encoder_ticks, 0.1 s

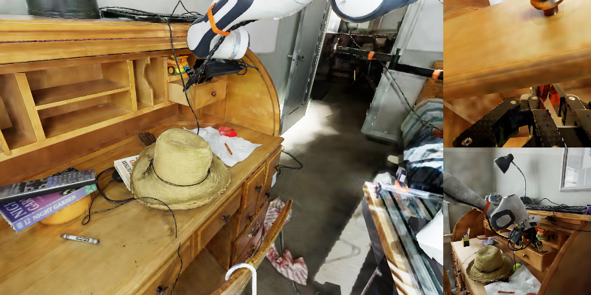R joints -1 48 -33 -80 33 154 -10, 751 -399 199, 41 -32 -85, 57 82 -4, 14. Camera 385 461 439, 24 -84 -48, -95 -31 6
2032,2593,1668,1135,2423,3798,1932,14

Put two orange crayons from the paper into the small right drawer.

2032,2593,1668,1135,2423,3798,1932,3
